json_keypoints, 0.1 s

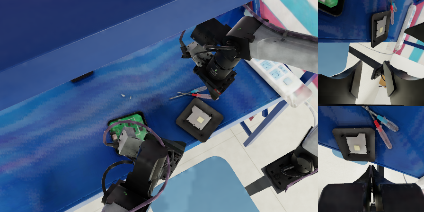R 273 -171 92, 11 19 -98, 34 -93 -14, 0. L 181 2 87, 48 -61 -63, 25 -59 77, 46. Camera 14 144 841, 37 -20 -91, -47 -88 0
{"right": {"points": [260.2, -194.1, 208.7, 269.5, -162.0, 93.0, 276.3, -180.6, 90.2]}, "left": {"points": [123.2, 75.4, 161.9, 189.3, -17.4, 111.9, 172.9, 21.2, 61.5]}}

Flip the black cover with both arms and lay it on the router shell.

{"right": {"points": [260.3, -198.9, 190.5, 269.7, -180.4, 71.9, 277.2, -198.9, 71.2]}, "left": {"points": [133.7, 41.4, 154.9, 208.8, -50.0, 116.9, 194.4, -16.8, 63.5]}}
